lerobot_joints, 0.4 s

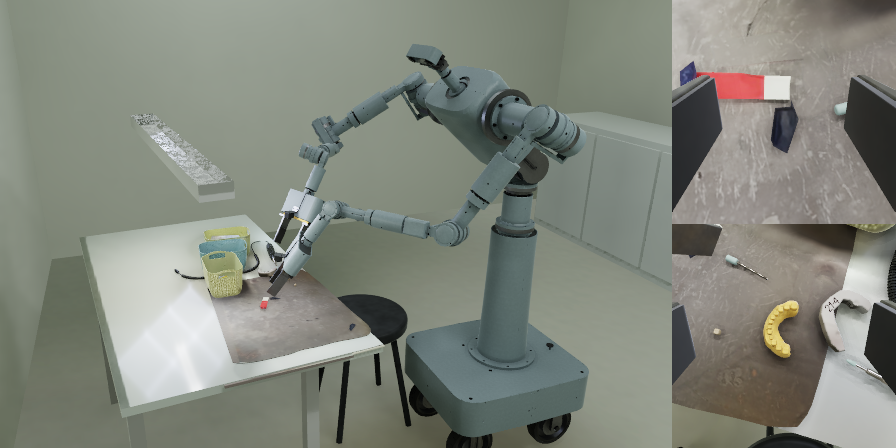R joints 10 71 26 -88 36 73 37, 610 -113 126, 50 20 -84, 38 -92 0, 88. L joints -165 -104 139 -63 5 62 -35, 693 27 48, 54 -20 -82, -33 -94 1, 65. Camera 1092 1675 866, -32 -88 -34, -94 34 0
{"right_j1.pos": 9.9, "right_j2.pos": 70.8, "right_j3.pos": 25.8, "right_j4.pos": -87.8, "right_j5.pos": 36.2, "right_j6.pos": 72.6, "right_j7.pos": 37.0, "right_grip.pos": 100, "left_j1.pos": -165.5, "left_j2.pos": -103.9, "left_j3.pos": 138.6, "left_j4.pos": -62.7, "left_j5.pos": 5.1, "left_j6.pos": 62.0, "left_j7.pos": -34.6, "left_grip.pos": 73}

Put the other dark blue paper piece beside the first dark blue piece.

{"right_j1.pos": 9.9, "right_j2.pos": 70.8, "right_j3.pos": 25.8, "right_j4.pos": -87.8, "right_j5.pos": 36.2, "right_j6.pos": 72.6, "right_j7.pos": 37.0, "right_grip.pos": 100, "left_j1.pos": -165.3, "left_j2.pos": -103.8, "left_j3.pos": 138.6, "left_j4.pos": -62.3, "left_j5.pos": 5.3, "left_j6.pos": 61.7, "left_j7.pos": -34.7, "left_grip.pos": 66}
